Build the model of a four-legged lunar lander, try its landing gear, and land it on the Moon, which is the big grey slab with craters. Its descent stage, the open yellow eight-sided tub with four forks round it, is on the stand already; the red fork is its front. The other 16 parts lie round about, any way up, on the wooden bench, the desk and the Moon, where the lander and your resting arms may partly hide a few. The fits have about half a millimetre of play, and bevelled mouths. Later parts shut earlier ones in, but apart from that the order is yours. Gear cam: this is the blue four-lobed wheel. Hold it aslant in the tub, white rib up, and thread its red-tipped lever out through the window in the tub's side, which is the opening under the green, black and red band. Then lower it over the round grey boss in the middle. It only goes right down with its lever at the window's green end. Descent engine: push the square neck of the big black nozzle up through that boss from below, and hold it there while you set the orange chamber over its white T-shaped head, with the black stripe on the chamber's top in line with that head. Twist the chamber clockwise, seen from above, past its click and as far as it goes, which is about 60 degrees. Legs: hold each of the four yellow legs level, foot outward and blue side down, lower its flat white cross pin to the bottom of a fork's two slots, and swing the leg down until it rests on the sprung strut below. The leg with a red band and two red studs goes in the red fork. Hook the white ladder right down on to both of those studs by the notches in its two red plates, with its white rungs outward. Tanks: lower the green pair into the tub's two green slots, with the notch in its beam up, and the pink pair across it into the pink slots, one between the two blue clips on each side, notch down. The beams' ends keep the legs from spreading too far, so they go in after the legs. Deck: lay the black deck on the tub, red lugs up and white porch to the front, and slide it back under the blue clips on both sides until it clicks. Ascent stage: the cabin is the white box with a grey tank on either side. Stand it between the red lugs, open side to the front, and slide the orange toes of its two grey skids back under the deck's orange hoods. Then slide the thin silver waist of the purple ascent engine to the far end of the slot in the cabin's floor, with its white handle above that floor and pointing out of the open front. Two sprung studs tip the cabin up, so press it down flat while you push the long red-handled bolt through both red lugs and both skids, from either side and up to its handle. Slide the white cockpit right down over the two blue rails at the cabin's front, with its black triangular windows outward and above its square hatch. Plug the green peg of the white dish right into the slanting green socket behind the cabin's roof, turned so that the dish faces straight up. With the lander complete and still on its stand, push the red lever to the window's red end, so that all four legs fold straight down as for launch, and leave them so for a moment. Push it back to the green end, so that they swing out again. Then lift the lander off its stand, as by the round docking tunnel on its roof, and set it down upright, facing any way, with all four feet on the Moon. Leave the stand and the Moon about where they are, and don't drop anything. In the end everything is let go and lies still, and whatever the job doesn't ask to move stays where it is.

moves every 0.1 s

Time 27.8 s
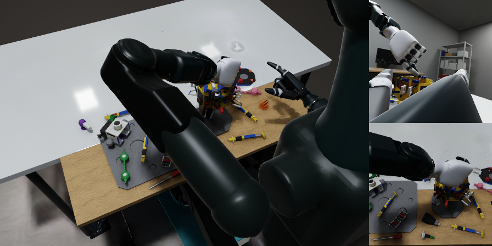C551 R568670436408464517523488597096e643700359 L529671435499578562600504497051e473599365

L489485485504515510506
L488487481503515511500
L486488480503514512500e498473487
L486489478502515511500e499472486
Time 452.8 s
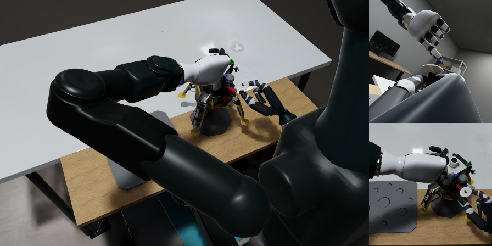C551 R544660413411458517537453580011e623705345 L523646421531551580594496467000e453599342

R507477523495509518495e477501504
R506477526495509518495e475501509
R504477528495508516495
R499475531495509516495
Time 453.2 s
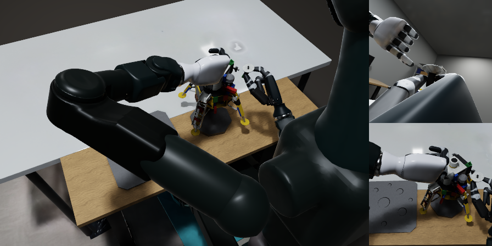C551 R548652424425442531556469577010e613705347 L523646421531551580594496467000e453599342

R496473533496509517495
R492479526497506514495e471496524
R491487518498504510495e484496524
R492493513500503505495
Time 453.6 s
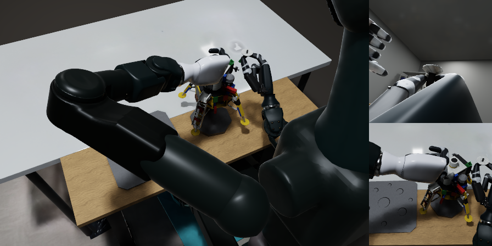C551 R546646433439432541567482572010e603704353 L523646421531551580594496467000e453599342

R495496512499502504495
R495496508499501503495
R496499505e504499514
R497503503e509500515
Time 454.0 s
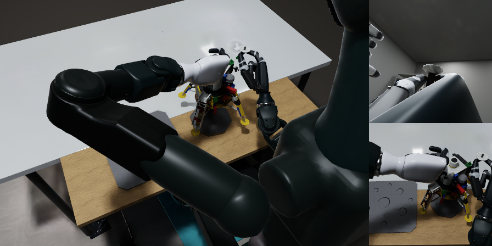C551 R544646436442430543569486571010e601703357 L523646421531551580594496467000e453599342

R497506503
R499507504
R498505503
R499501501e505500508
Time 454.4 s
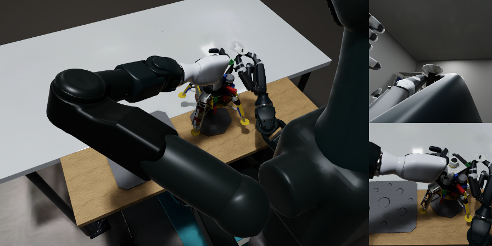C551 R544648437442431543569486571010e603703359 L523646421531551580594496467000e453599342

Re505500507
hold
R501500502
hold
hold
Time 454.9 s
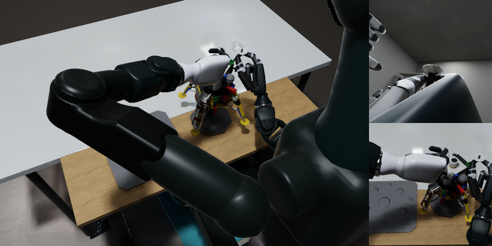C551 R543648437442431542569485571010e604703360 L523646421531551580594496467000e453599342

hold
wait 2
R500501501500499500495
R499502502500498500495
R498503502500497500495
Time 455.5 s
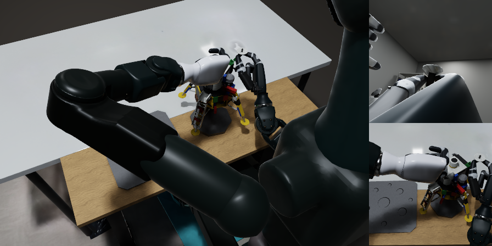C551 R543649438441431542568486572010e605703361 L523646421531551580594496467000e453599342

R498503502
R498502501
Re505500506
Re505500505
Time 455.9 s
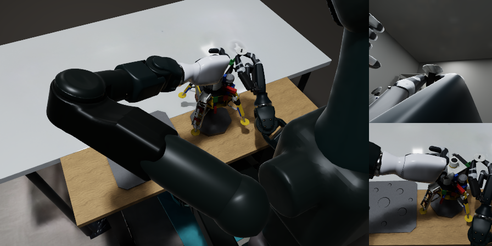C551 R543649438441430541567486573010e605703362 L523646421531551580594496467000e453599342

hold
hold
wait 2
R498501499
R497502497
